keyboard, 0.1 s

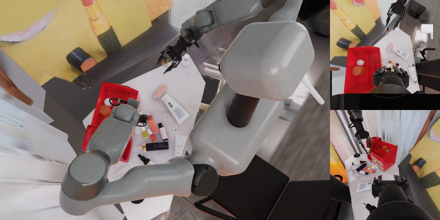R -17 1218 563, -61 65 -45, -59 0 81, 58. L -111 1193 315, 11 94 32, 95 -1 -31, 39. Camera 1422, 0 96 27, 100 0 0

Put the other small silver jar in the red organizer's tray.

R> d10 f5 w8 i1 q2 l1 L> a3 r5 w8 q1 x39
